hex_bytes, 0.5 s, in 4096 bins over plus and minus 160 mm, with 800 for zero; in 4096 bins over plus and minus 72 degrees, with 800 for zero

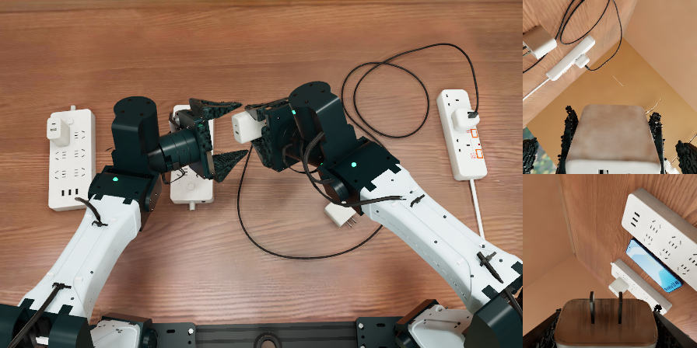R -10 692 306, -64 59 50, 12 72 -69, 47. L -36 689 294, 84 32 44, -10 -71 70, 79. Camera 905, 0 95 30, 100 0 0

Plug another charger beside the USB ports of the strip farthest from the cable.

8038068077FE801801F698028017FF800800800265
